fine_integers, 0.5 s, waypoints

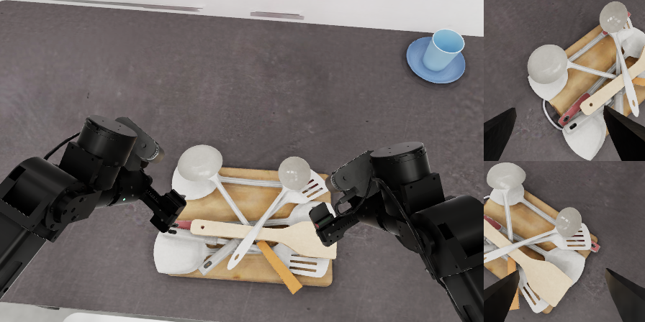R 282 -147 225, 43 33 -84, 60 -80 0, 88. L 282 148 221, 43 -34 -84, -61 -79 1, 88. Camera 35 1 854, 43 2 -90, 9 -100 2
28232,-14655,22486,-27000,-9065,-7948,8780,28198,14803,22120,26911,-9150,7927,8780

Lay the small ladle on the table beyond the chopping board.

28228,-14646,22471,-26996,-9085,-7915,8780,27354,9478,19632,27058,-8613,7811,6963
